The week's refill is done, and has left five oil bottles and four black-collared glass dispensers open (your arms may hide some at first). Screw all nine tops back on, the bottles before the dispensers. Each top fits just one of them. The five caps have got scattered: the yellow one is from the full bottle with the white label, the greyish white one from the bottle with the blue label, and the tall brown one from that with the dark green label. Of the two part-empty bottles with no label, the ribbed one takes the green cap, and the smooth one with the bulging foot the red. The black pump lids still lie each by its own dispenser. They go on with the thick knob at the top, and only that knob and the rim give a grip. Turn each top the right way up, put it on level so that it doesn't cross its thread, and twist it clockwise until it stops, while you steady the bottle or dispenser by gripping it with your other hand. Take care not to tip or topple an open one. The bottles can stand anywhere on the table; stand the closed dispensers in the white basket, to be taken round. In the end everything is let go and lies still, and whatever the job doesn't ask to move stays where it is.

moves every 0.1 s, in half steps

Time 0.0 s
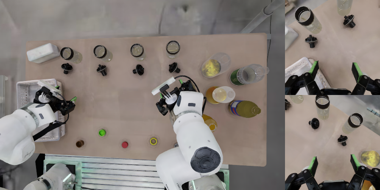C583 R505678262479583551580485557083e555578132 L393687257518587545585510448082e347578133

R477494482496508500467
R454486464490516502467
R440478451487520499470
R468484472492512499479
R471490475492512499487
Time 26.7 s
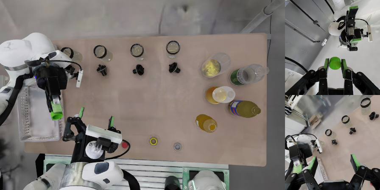C583 R451632241489570570582546466082e548580120 L420626236548463421548436560031e359603196

R545520523485516489500
R552524526486518488500
R550524525486518488500
R548522524488518488500
R553526524488520486500
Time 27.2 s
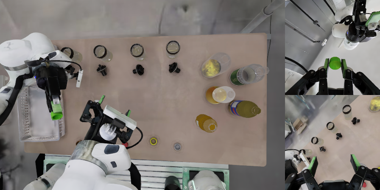C583 R463637247505578562580534450082e546579125 L420626236548463421548436560031e359603196

R552526526490520487500
R549526527491518485500
R552526526494520484500
R552526526494520482500
R549530527496520483500
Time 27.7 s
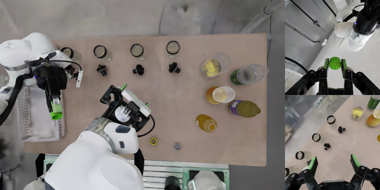C583 R479645255529580553572518433082e543578135 L420626236548463421548436560031e359603196

R553530529499522482500
R549528527501520483500
R548530526501518481500
R550530525502520479500
R546528524503518482500
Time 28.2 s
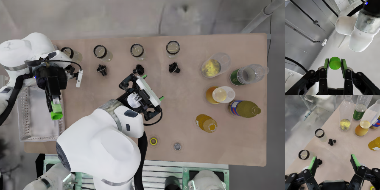C583 R493654261551573546561507421082e540579147 L420626236548463421548436560031e359603196

R545530527505516483500
R550528525507518479500
R541528521506516481500
R538530524508516482500
R548526524509518478500
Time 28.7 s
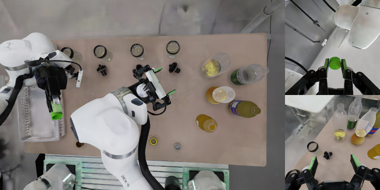C583 R506661268569560541550503413082e539582160 L420626236548463421548436560031e359603196

R542526520507516479500
R538530524506514481500
R544524525508516480500
R539526521508514482500
R538532524506516481500
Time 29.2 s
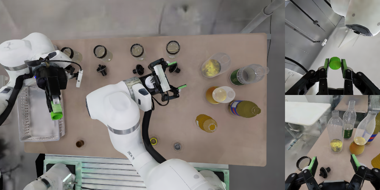C583 R517669273583544534538500407082e536588175 L420626236548463421548436560031e359603196

R539522521507516479500
R537526520508516482500
R518518514504508491500
R516504509503506493500
R517502507504506491500
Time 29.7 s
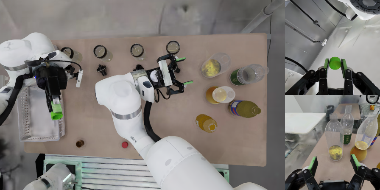C583 R525674277590533527529500404082e534594184 L420626236548463421548436560031e359603196

R520514508505508489500
R513516510504506491500
R508504506502506494500
R509502504502504494500
R510504506500504494500
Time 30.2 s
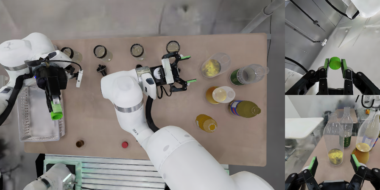C583 R529676279593527524524501403082e533598188 L420626236548463421548436560031e359603196

R508508506500504494500
R507508505502506494500
R503502503
hold
R498496499
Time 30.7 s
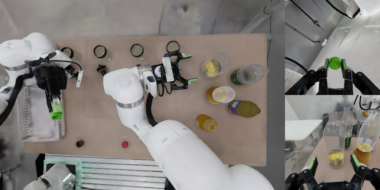C583 R530678280595524521522501402082e532600191 L420626236548463421548436560031e359603196

R499496497
hold
hold
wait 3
R530506502
R559510503
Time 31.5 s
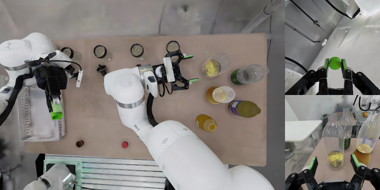C583 R534678280595523521521501402082e532599190 L420626236548463421548436560031e359603196

R578514506
R569508511
R558504511
R556502512
R555502514
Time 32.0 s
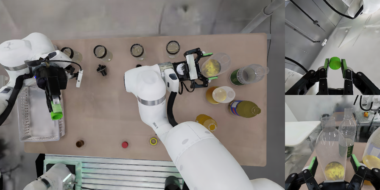C583 R551680282595523520521501402082e538595188 L420626236548463421548436560031e359603196

R538500512
R525500508
R509500504
hold
R502500501498498499460
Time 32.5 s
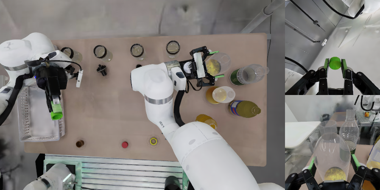C583 R555679283595523521521501402081e540594187 L420626236548463421548436560031e359603196

R502500501498498499460
R500500500500500500460
R500502500500500500460
R500502500500500500460
R500502500500500500460
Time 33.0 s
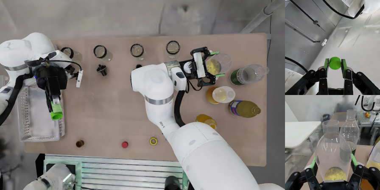C583 R555679283595523521522501402076e540594187 L420626236548463421548436560031e359602195

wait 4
L522506500512498514490
L540512502524494525490
R494486500 L553510498531492530490
R488470497 L549510497527494529490
R463458491 L546516500522494526490
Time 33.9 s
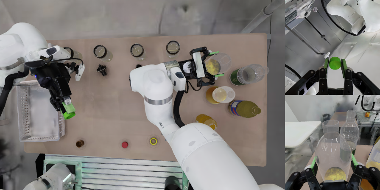C583 R554677283595524522522501402076e540594186 L430628237557491419560437549031e360598190

R442452484500498500490 L543514501522494524490
R446468484 L529508499516494518490
R454480476499488497490 L527508498515494517490
R454486470499478497490 L530512500516494520490
R449484466501474498490 L534510497516496518490
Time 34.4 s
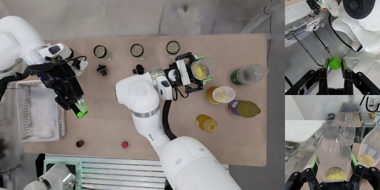C583 R541674279593524529530500405076e537591181 L438631238561512422568441544031e362594185

R449482461503474499490 L534504497518496518490
R453488467500472500490 L532510500519494521490
R458492470501474498490 L530510502516494518490
R454488464503476499490 L532506496516494520490
R448490468503472499490 L532514502517494522490
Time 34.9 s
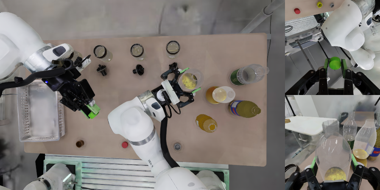C583 R527673269582524552553500415076e537584167 L447633238560537429576448538031e364591179

R454490470500474500490 L530508500518496518490
R457486463501474498490 L532504496516496518490
R451488467500472500490 L530512502518494520490
R455490468503474499490 L530510500516494518490
R456488464503476499490 L534506497516494518490
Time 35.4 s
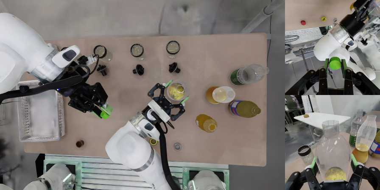C583 R515673260568524569572500430076e538580153 L455635238555557439583456533031e367588174

R450490468503472499490 L530510502518494520490
R452490469501474498490 L528510501516496518490
R457486463503476499490 L533506499518496520490
R449488466502472501490 L530512502519494523490
R452490469503474499490 L530506500516496518490
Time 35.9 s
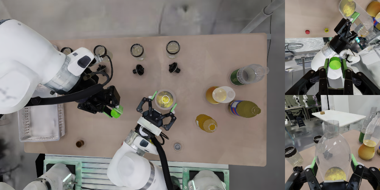C583 R502673251549524584586501449076e540579142 L463637238545575452589466531031e370587171

R458488465503474499490 L531506498516494518490
R448490468501472498490 L528512505518492520490
R450488468502474501490 L530508500516496518490
R470500474503482499490 L538506498518496520490
R472516484502484501490 L536514508522492526490
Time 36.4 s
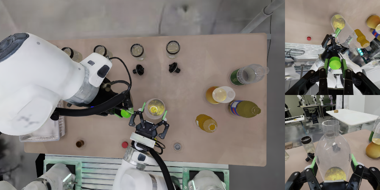C583 R492675244531524592595500468076e543579133 L471639239533588467592477531031e374588169

R482522492502490501490 L551512502526492530490
R490518498 L551510497526492530490
R498510504 L542512509527492529490
R497506503 L543510507525492528490
R497502501 L545510501524492530490
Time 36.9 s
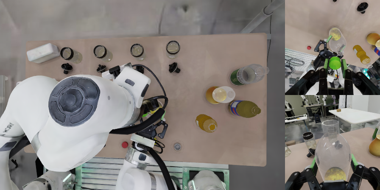C583 R490679243529524593595501470076e541579137 L483642239510599492594493534031e386594169

L542510502523494529490
L527504503514496519490
L508512501506498507490
L491518505
L494524500
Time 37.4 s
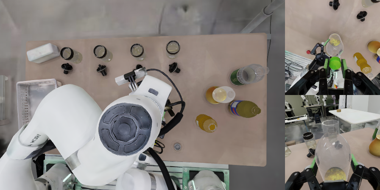C583 R490679243529523593595501470076e541579137 L488646240500600501593500536031e395600170

L500516496
L502512496
L499512497
L498516499
L499516497
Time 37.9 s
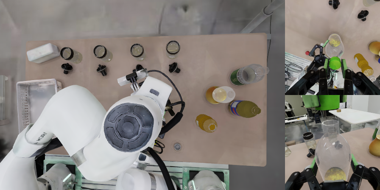C583 R490679243529523593595501470076e541579137 L488650240500600501593500536031e394599170

L499514497
L497510497
L499504497
hold
hold
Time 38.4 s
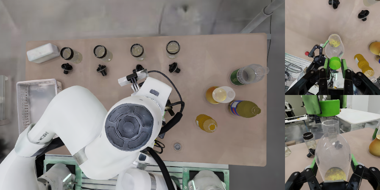C583 R490679243529523593595501470076e541579137 L488651240500600501593500536031e393599169

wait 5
L499506497
L500512494
L500510496
L501510498
L499510502
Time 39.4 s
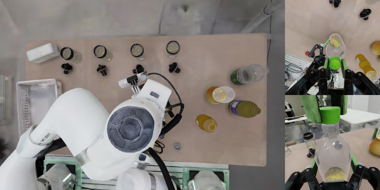C583 R490679243529523593595501470076e541579137 L488653239499600501593500536031e393598168

L502510501
L500512500
L498514499
L498512499
L499510497
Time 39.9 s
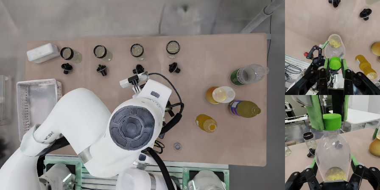C583 R490679243529523593596501471077e541579137 L488655239500600501593500536031e392598168

L499514497
L499516497
L500500500
L500500500500500500490
hold
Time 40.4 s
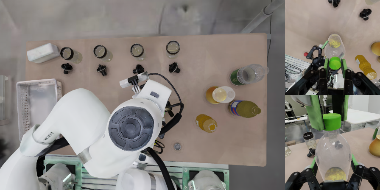C583 R490679243529523593596501471077e541579137 L488655239500600501593500536031e392597168

hold
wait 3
L500504500
L500504500
L500504500
hold
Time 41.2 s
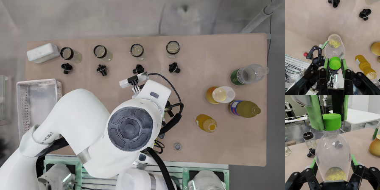C583 R490679243529523593596501471077e541579137 L488655239500600501593499536031e392597168

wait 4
L500530500500520500490
L500532500500540500490
L498530499499558502490
L500500500500500500490
L500500500500500500490
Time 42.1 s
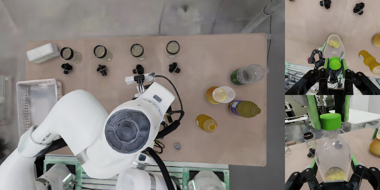C583 R490679243528523593596501471077e541579137 L488655239502600502599498516031e390596168

L501500498500514500490
L500500500500510500490
hold
hold
hold
L500504500
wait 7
L500528500
L500530500
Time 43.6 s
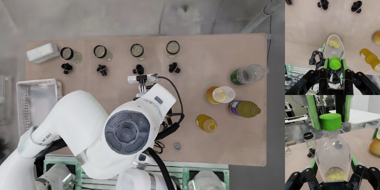C583 R490679243528523593596501471076e541579137 L488655239502600503599498511031e390596167

L500528500499512502490
L500524500498524504490
L500518500498528504490
L500514500498528504490
L500512500499532502490
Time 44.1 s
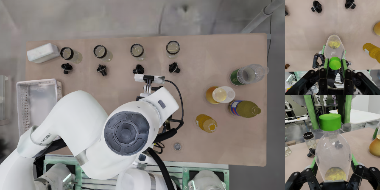C583 R490679243528523593596501471076e541579137 L488655239503600503600498492031e390595167

L500510500499536502490
L500512500499552502490
L500512500500566504490
L499512502500570504490
L499512502500568504490
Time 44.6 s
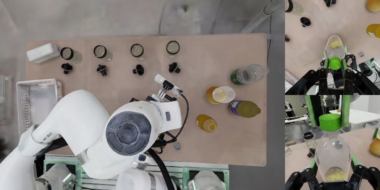C583 R490679243528523593596501471076e541579137 L489655239503600503579500439031e389596169

L497512501500568504490
L497512501500570504490
L497514503501570503490
L497514503499570502490
L498514504501568503490
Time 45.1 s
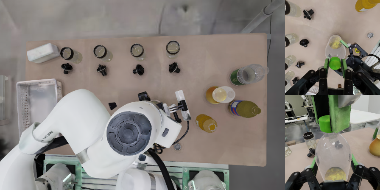C583 R490679243528523593596501471076e541579137 L489656239503600502531501405031e389596170

L498512504501568503490
L498512504501570503490
L498512506501570503490
L498510506501538503490
L498512506501508503490
